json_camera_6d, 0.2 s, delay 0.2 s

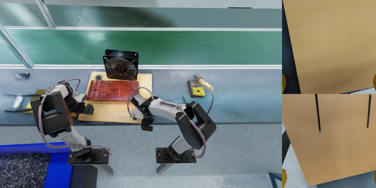R 47 147 914, 7 37 93, 15 -92 35, 94. L -344 118 921, 19 55 81, 98 -8 -18, 94. Camera 872, 2 -53 -85
{"right": {"position": [0.047, 0.147, 0.914], "rotation": [-0.987, -0.112, 0.118, 0.147, -0.924, 0.354], "gripper": 0.094}, "left": {"position": [-0.344, 0.118, 0.921], "rotation": [0.039, -0.833, 0.552, 0.980, -0.075, -0.183], "gripper": 0.094}}

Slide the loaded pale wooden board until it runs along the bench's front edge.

{"right": {"position": [0.042, 0.138, 0.922], "rotation": [-0.989, -0.123, 0.076, 0.145, -0.863, 0.485], "gripper": 0.094}, "left": {"position": [-0.339, 0.118, 0.917], "rotation": [0.047, -0.842, 0.537, 0.981, -0.063, -0.185], "gripper": 0.094}}
